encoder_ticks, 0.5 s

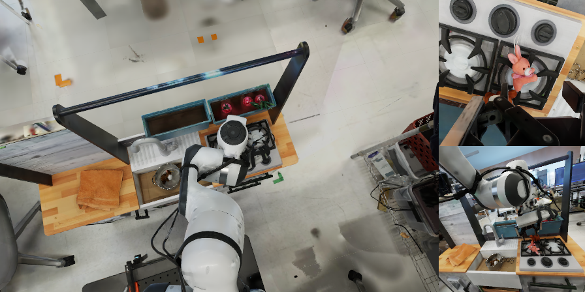R joints -23 55 -2 -86 1 147 -43, 662 -295 253, 9 -4 -100, -31 95 -7, 72. Camera 451 -199 1232, 24 -6 -97, -25 -97 0
1789,2674,2030,1069,2063,3723,1562,72

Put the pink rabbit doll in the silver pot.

1788,2708,2032,1121,2063,3706,1547,73
